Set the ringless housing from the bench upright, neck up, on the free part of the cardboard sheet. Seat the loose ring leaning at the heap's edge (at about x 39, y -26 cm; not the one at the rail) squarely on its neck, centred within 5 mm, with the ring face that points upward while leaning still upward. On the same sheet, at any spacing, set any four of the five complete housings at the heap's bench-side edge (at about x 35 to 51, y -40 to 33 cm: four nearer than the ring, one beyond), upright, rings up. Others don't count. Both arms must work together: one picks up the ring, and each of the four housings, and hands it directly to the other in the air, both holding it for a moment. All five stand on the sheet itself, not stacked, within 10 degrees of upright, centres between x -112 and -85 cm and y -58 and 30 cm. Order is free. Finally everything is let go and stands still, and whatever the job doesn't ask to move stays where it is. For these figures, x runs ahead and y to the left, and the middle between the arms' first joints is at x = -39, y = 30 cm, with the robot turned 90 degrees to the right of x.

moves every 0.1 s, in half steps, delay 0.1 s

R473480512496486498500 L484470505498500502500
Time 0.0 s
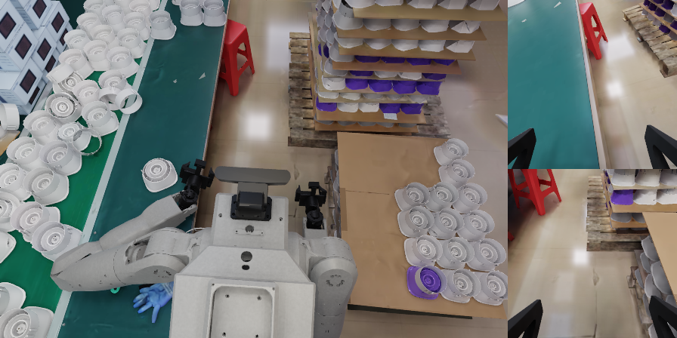C561 R559820408505540592600499495089e546805250 L438786415507538592594527482089e347765299

R445454525492474494500 L467446510494498506500
R436438534494468492500 L459430513497498512495e486476501
R446428539500470492500 L466440508497500510495e492486494
R450440533496472492500 L468458502492500506494
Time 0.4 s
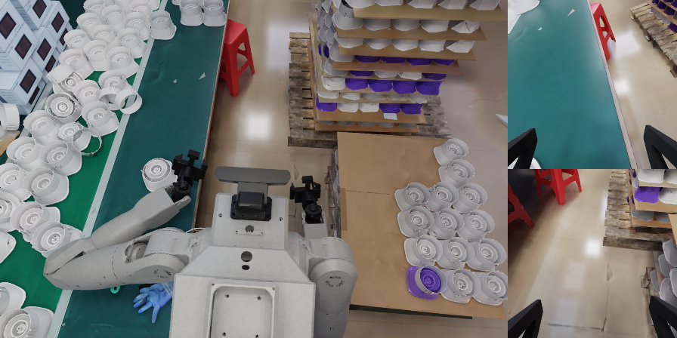C561 R548813411489547588599498513089e554807256 L429771419502539592593532485084e344760300

R448446529494472492500 L466462502490500507500
R444442531496472494500 L452456509493500510495
R448440533496472494500 L450460507493500510500
R446444531496472492500 L444476503491500511495
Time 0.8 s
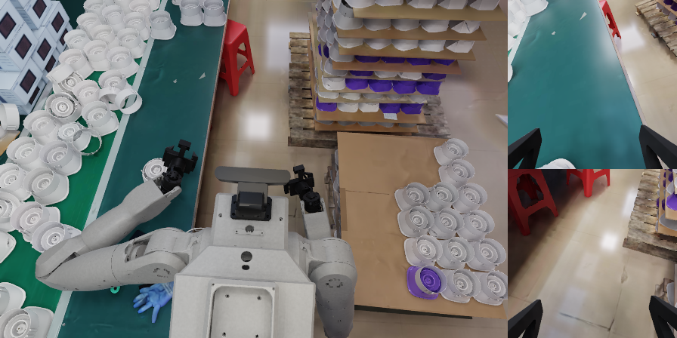C561 R537806416474554580595497532089e566809269 L420760421500542591592535484078e342754299

R446442529496472492500 L442486504491498509500
R444444527496472494500 L434498504491498509495e482456469
R445448525493470490500e746400663 L432504502490498507500e484458463
R437450524489464489500e750374691 L418512505489498509500e489466455
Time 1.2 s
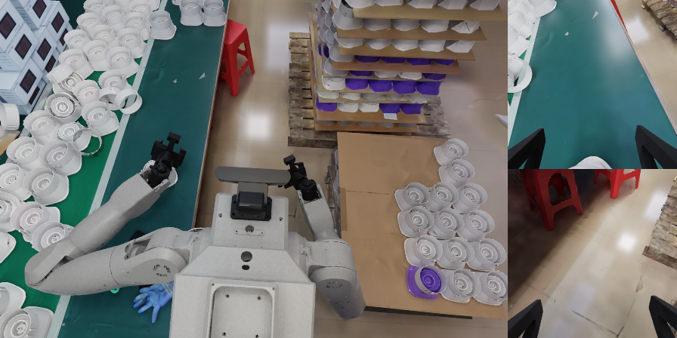C561 R527798420463555575589497546089e582807285 L411755422498545589591539483072e339749295

R421446523485456487500e740352722 L408514506489498511500e497480450
R417444525483452483500e721332743 L402522504489496511495e503492448
R415442525479450481500e700314758 L404530502489494509495
R409444522477446479500e681298769 L414534499490494507494
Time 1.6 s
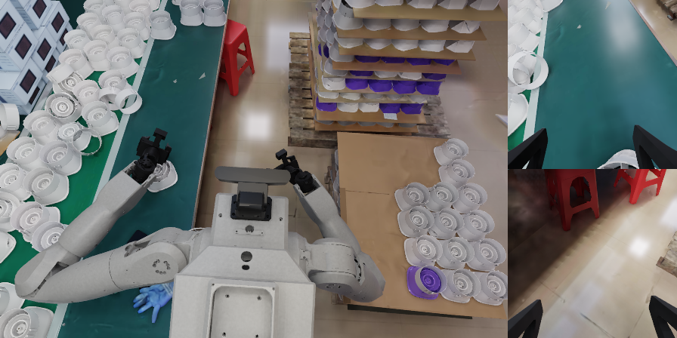C561 R515792422453556568581498558089e598800301 L395754424495548588588543482067e338745288

R401444520475440478500e660280783 L420528501492496506500
R393444519472440476500e638270790 L418522503492496506495
R387442517472438474500e616258797 L416524503492496506500e510516473
R379442515472436472500e597246803 L420522503492496506500e513522479
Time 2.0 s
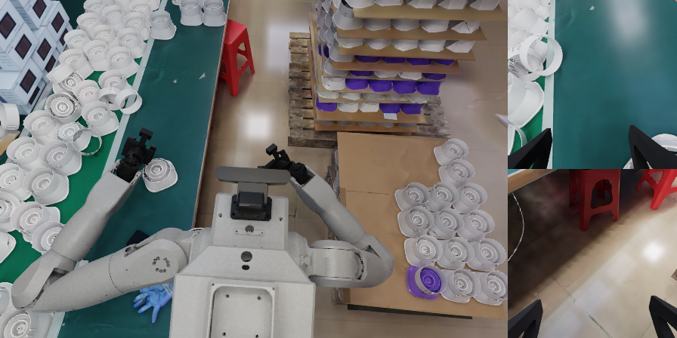C561 R505788422444559559572499569089e606792317 L381757425492551586586547480061e339745282

R371444514474438470500e577240804 L418518503494494506495
R363444512476438467500e553240803 L416512507494494506495
R356444511478440467500e533240803 L422514505493496508500e506510492
R348446507480442465500e510242800 L424522503492498506500e509518491
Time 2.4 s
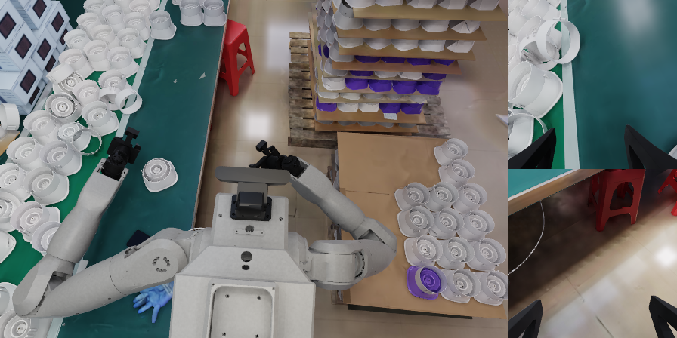C561 R494785422438561550563501578089e609785331 L366759427488553584584551479056e341747279

R368452508482448467500e511244776 L450510501
R360454507484448465500e491248771 L440506504498494504500
R352456503486448465500e470254766 L434512504494496506500e504512500
R342458502488448465500e448260762 L426514505492498506492e506514502
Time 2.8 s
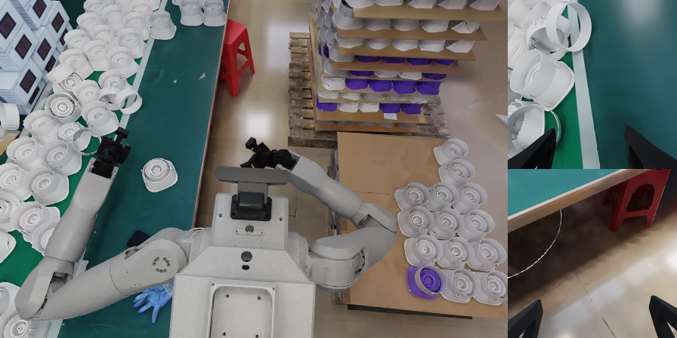C561 R485782422435564541554502584089e609777345 L356761428486555583582553479056e342748278

R362464502490454467500e454264737 L446508503498496504492
R349464495492454466500e434270732 L444508503498496504500
R343466494492456468500e418276725 L438512504494498504500
R337472490494456468500e401284716 L422514503492496506500e502512508
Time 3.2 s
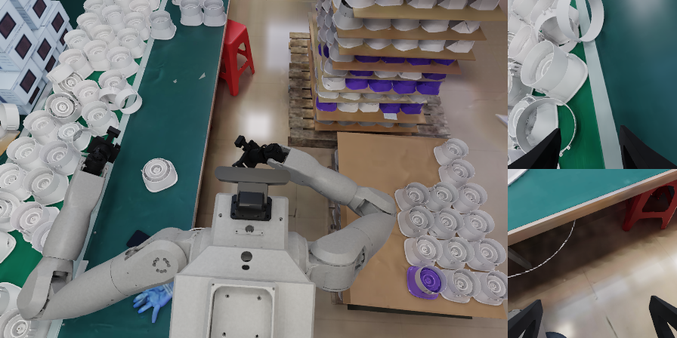C561 R474780421434568532545502589089e606767358 L345762429485556581582554478047e342750278

R359474493496462470500e410290694 L444512501494496506500e510528507
R353478487498462472500e397296683 L450508503498496502500
R349482485500462472500e384304671 L434506504498496504500
R345484481500462474500e372314660 L422510505494496506493
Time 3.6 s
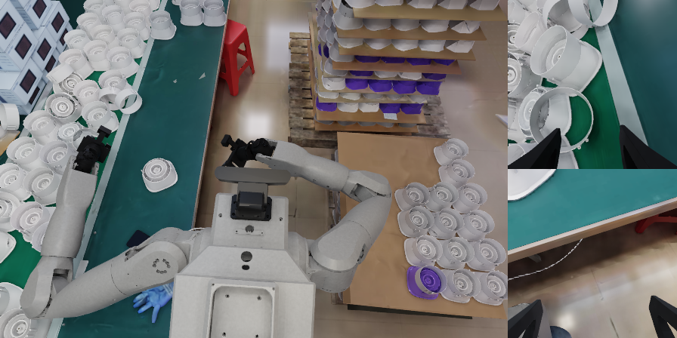C561 R462779419434572523536503593089e600756372 L334763430481557580580557479047e342751280

R340486478503464476500e359324649 L416516505492496506493e499504516
R338488474503464478500e352336635 L424518505492498506500e501512518
R340488472503466480500e347346620 L424508507496496506500
R344490471503466482500e344360604 L422504505496496506500
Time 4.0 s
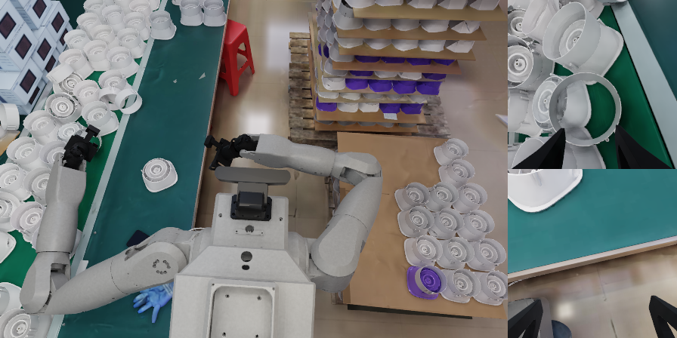C561 R447778416437576514524502597089e587742386 L319765431477559578577560478040e341750283

R352490471503470486500e349378583 L426510505494496506500
R360490470505472488500e356398567 L452508503496498504496e501510516
R376492472504476492500e371418548 L476508499e509522511
R396492476504480494500e392438533 L488504499
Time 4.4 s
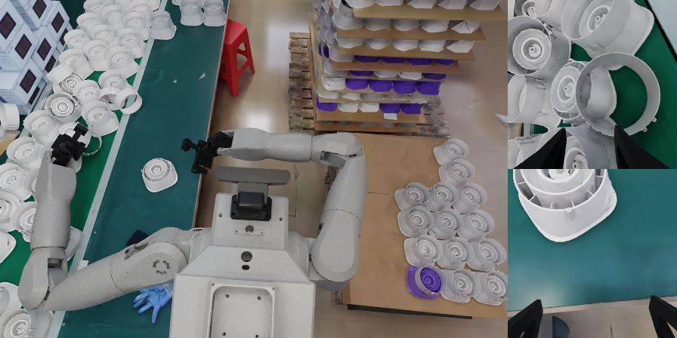C561 R427778412440580506510501599089e568729396 L308766432474559576575562477036e341750285

R423494483504484496500e419454521 L490504497
R449492487502490498500 L492506496
R469496492502494500500 L496506496
R482502505502498500500 L494506496e506514504
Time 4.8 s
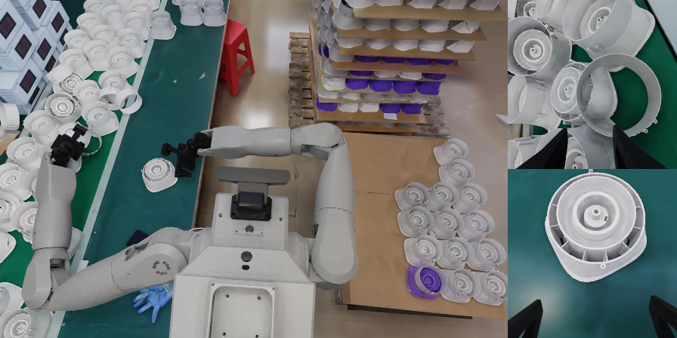C561 R414777407442581500501501600089e554722400 L308765432475559577576562478036e342752286

R484502501502496498500e480476505 L494508496e506516506
R484500499e480474505 L494504498
R480494495 L494506496
R480492497502496502500 L496508494
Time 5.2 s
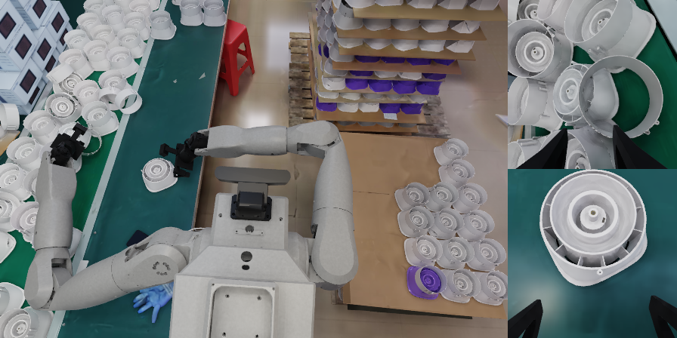C561 R412778407443582500500500600089e551720400 L308765433475558577575562477036e342753286

R486498499 L496508494
R488496501 L496508496
R494498502 L496506496
L496506496
